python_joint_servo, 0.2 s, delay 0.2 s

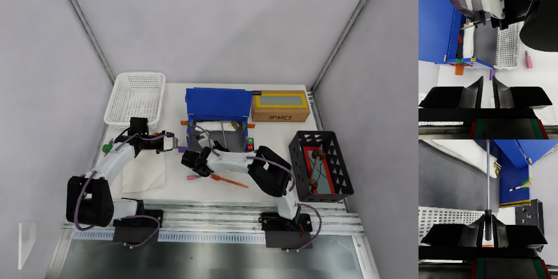R joints 64 116 79 -51 65 40, 280 -55 89, 82 -37 -43, 1 -75 66, 17. L joints -7 74 45 -25 52 76, 290 162 137, 27 -83 -48, -91 -6 -41, 20. Camera -171 2 960, 51 2 -86, 3 -100 0
right.servo_j([1.119, 2.031, 1.382, -0.889, 1.128, 0.705])
right.gripper.move(0.017)
left.servo_j([-0.115, 1.295, 0.777, -0.434, 0.906, 1.320])
left.gripper.move(0.020)

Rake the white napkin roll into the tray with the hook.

right.servo_j([1.092, 2.144, 1.582, -1.184, 1.053, 0.837])
right.gripper.move(0.000)
